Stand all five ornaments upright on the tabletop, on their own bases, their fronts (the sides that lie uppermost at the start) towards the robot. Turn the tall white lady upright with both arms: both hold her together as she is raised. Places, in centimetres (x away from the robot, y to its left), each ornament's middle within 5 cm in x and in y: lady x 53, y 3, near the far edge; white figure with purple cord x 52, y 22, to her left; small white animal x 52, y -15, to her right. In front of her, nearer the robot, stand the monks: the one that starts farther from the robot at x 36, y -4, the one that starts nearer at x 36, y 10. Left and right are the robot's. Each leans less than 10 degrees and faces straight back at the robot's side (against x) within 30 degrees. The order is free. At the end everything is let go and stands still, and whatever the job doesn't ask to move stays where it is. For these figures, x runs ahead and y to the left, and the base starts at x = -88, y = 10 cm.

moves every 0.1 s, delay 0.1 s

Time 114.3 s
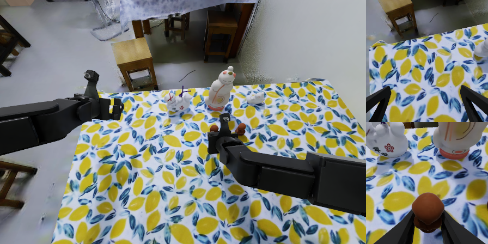C560 R527643324482563575598509516034e601585270 L435618338511574566599499484096e378543269

R492513510511505493490
R496511505507504495490
R500517498502502497490
R504518496
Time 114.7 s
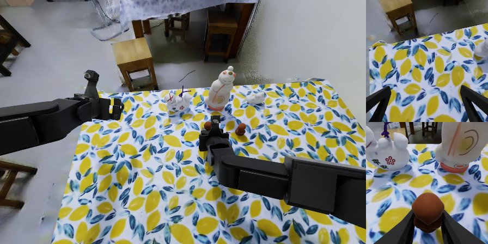C560 R523645328489553584599502512034e591590270 L435618338511574566599499484096e378543269

R505518498500502497490
R502515498
R500512497
R502512496
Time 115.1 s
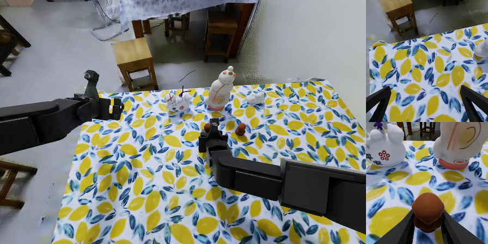C560 R524649329491552585599500510034e590592269 L435618338511574566599499484096e378543269

R504513496
R503514495
R502513494
R501510495
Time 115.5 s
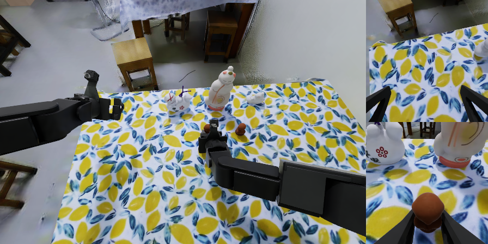C560 R524651329491551585599500510034e589593269 L435618338511574566599499484096e378543269

R502507495
R501506495
R502505495
R502505495
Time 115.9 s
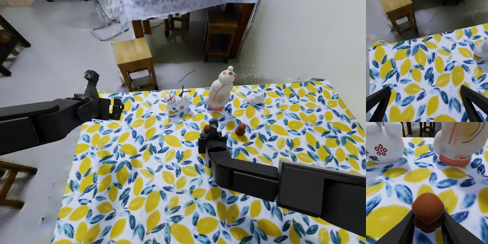C560 R524652329492551585599500510034e588593268 L435618338511574566599499484096e378543269

R501504496
R501503498
R501503498
R501502498
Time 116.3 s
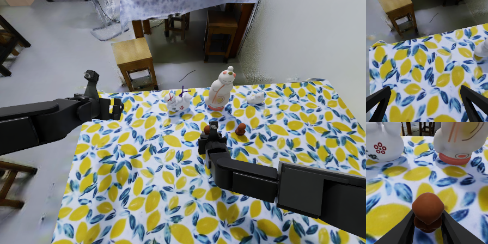C560 R524652329492551585600500510034e588594268 L435618338511574566599499484096e378543269

R501502497
R500501498
R499500500500500500490
R498500500500500500530
R499500500500500500530
R499499499500500500526
R499495501501499501507
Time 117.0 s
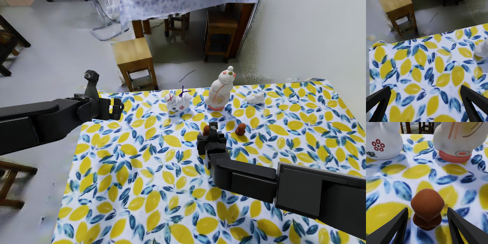C560 R524654328492552585600499509058e588594267 L435618338511574566599499484096e378543269

R498494503
R499494503
R500494503
R501490495
R502487487
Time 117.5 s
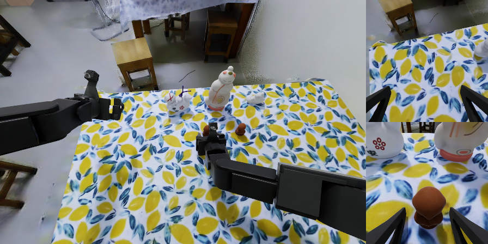C560 R524654328492552585600500509062e588594267 L435618338511574566599499484096e378543269

R502483479
R504485472
R515485477497499500500
R526483486496498500500
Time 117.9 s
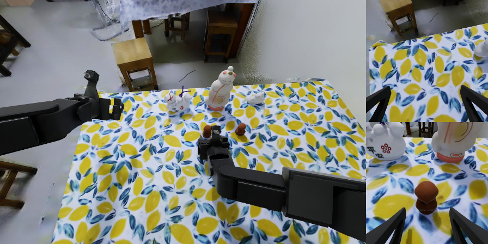C560 R525648321492552585600500509062e592593265 L435618338511574566599499484096e378543269

R525485496
R526485498499499500510
R524482498497499501510
R534477499497499500506
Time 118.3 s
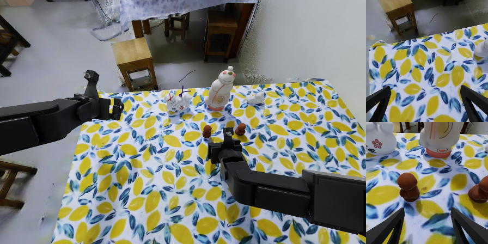C560 R535645317492557582599500510068e602589263 L435618338511574566599499484096e378543269

R529481502
R525482500499500501510
R525482497497499501510
R536477498497500500506
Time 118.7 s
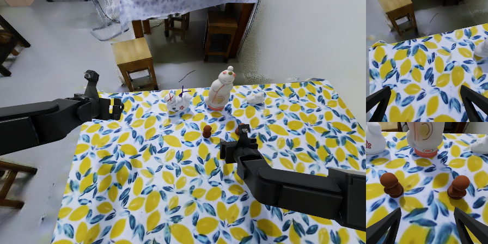C560 R545640315491560579599500512077e612581261 L435618338511574566599499484096e378543269

R530481502
R525480503499500501510
R525480500497499501510
R538476500498500499506
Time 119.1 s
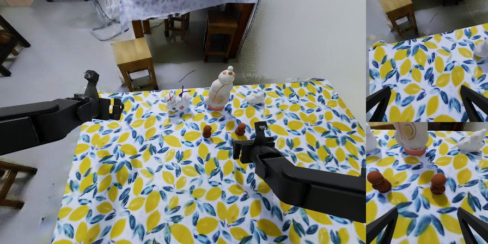C560 R556636313490564576599501512087e622573258 L435618338511574566599499484096e378543269

R531480503
R526481501499500500510
R526481499497499501510
R538476500498500499506
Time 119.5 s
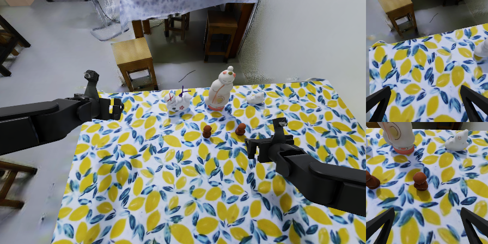C560 R567631312490568573599501513096e630562254 L435618338511574566599499484096e378543269

R531479503
R525481501499500500500
R523481499497499501500
R533478501
